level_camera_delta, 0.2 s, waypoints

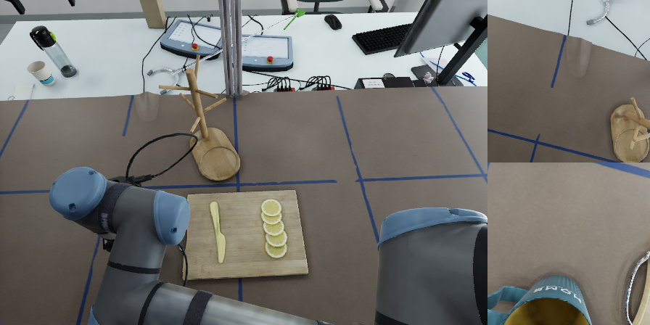R -242 663 161, 1 100 0, 95 -1 30, 30. L -375 285 513, 0 100 -1, 96 0 30, 88. Camera 759, 0 86 51, 100 0 0

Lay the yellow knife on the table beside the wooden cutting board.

R514458506500500500502 L500500500500500500499
